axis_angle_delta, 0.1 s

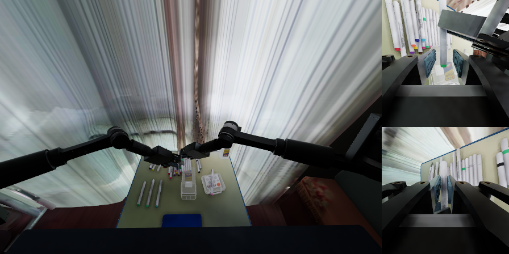R 570 56 145, 40 53 -75, 0 -82 -57, 12. L 514 68 142, 25 -55 -80, -1 -83 56, 34. Base. Camera 108 1 739, 78 0 -63, -1 -100 -1

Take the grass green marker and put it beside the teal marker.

right position: 0.0 0.0 0.0; rotation: -0.64 0.31 -0.70 0.1; gripper: 0.6
left position: 0.0 0.0 0.0; gripper: 3.1
base: 0.0 0.0 0.0
